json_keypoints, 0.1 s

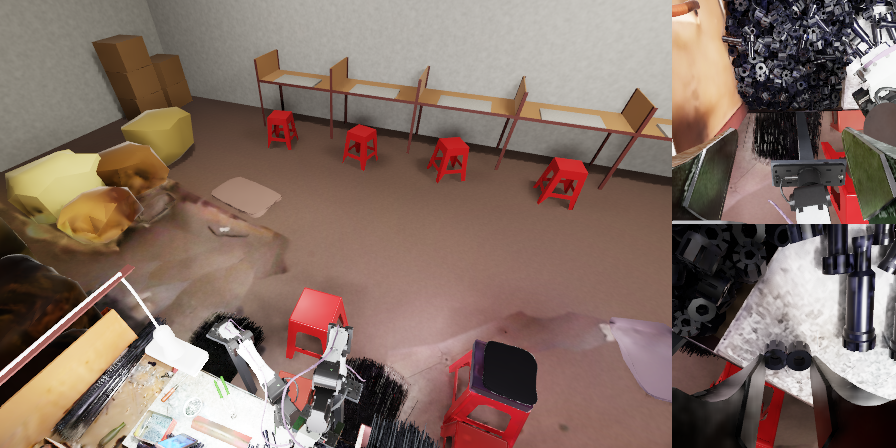R 235 173 28, 29 20 -93, 57 -82 0, 36. L 279 351 310, 51 1 -86, -3 -100 -3, 87. Camera 534 513 1500, -69 -28 -67, -38 93 0
{"right": {"points": [199.8, 148.4, 139.9, 218.7, 195.7, 27.7, 250.8, 149.8, 27.7]}, "left": {"points": [217.8, 350.1, 413.7, 277.1, 297.8, 308.8, 280.0, 404.7, 311.6]}}

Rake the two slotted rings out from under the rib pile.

{"right": {"points": [198.7, 147.6, 131.7, 227.2, 179.7, 19.1, 238.6, 163.3, 19.1]}, "left": {"points": [217.6, 350.2, 413.7, 276.9, 297.9, 308.8, 279.8, 404.8, 311.7]}}
